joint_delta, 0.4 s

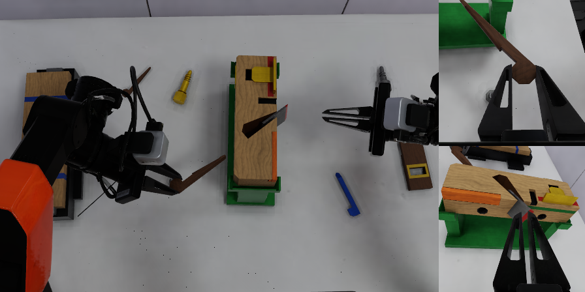R joints 9 100 -60 -14 67 -44, 347 -115 203, 18 96 -19, 96 -13 26, 6. L joints -15 108 -87 66 -53 83, 260 128 133, -22 -76 -61, -97 16 16, 21. Camera 75 57 913, 30 0 -95, -2 -100 0

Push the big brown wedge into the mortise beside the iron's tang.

R515640410501580436499 L500500500500500500479
